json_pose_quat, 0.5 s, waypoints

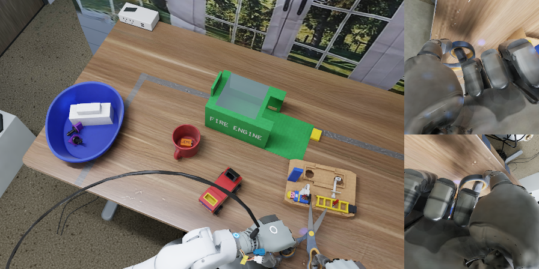R 294 -225 68, 1 28 -96, -99 -13 -5, 5, tips -49 -154 229, -49 -167 230, -23 -142 136, -2 -144 133, 17 -151 126. L 311 -142 66, -4 -22 -97, 93 -36 4, 5, tips -72 156 214, -73 170 216, -45 148 126, -24 150 123, -4 157 116. Camera 111 14 1034, 43 16 -89, 35 -94 0
{"right": {"position": [0.294, -0.225, 0.068], "rotation": [0.110, -0.747, 0.650, 0.090], "gripper": 0.005, "thumb": [-0.049, -0.154, 0.229], "index": [-0.049, -0.167, 0.230], "middle": [-0.023, -0.142, 0.136], "ring": [-0.002, -0.144, 0.133], "little": [0.017, -0.151, 0.126]}, "left": {"position": [0.311, -0.142, 0.066], "rotation": [0.080, 0.822, 0.558, -0.081], "gripper": 0.005, "thumb": [-0.072, 0.156, 0.214], "index": [-0.073, 0.170, 0.216], "middle": [-0.045, 0.148, 0.126], "ring": [-0.024, 0.150, 0.123], "little": [-0.004, 0.157, 0.116]}}

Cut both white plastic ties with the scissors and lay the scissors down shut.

{"right": {"position": [0.291, -0.201, 0.065], "rotation": [0.107, -0.745, 0.653, 0.089], "gripper": 0.000, "thumb": [-0.050, -0.154, 0.229], "index": [-0.049, -0.166, 0.230]}, "left": {"position": [0.306, -0.114, 0.064], "rotation": [0.080, 0.826, 0.553, -0.079], "gripper": 0.000, "thumb": [-0.073, 0.154, 0.215]}}
